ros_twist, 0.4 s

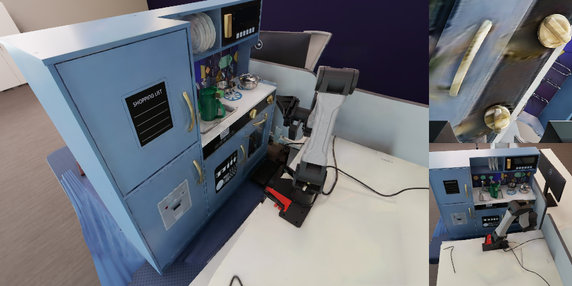R 261 -319 135, 99 11 1, -6 47 88, 37. Camera -58 464 599, 51 -56 -65, -77 -64 -6

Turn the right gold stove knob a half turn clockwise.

twist: {linear: {x: -0.001, y: 0.000, z: 0.000}, angular: {x: 0.00, y: 0.00, z: 0.00}}
gripper: {position: 0.036}
